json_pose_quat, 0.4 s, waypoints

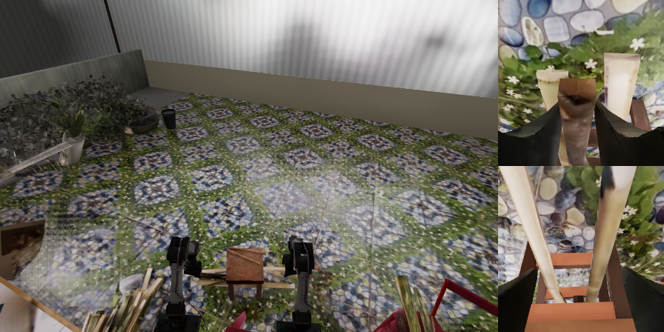R 369 -263 213, -3 5 -100, -100 -6 2, 86. L 339 295 146, -4 4 -100, 100 3 -4, 31. Camera -566 -86 1649, 82 5 -57, 6 -100 0
{"right": {"position": [0.369, -0.263, 0.213], "rotation": [0.008, -0.728, 0.685, 0.026], "gripper": 0.086}, "left": {"position": [0.339, 0.295, 0.146], "rotation": [0.029, -0.696, -0.717, -0.001], "gripper": 0.031}}

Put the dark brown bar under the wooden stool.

{"right": {"gripper": 0.087}, "left": {"position": [0.350, 0.211, 0.146], "rotation": [0.021, -0.682, -0.731, -0.010], "gripper": 0.000}}
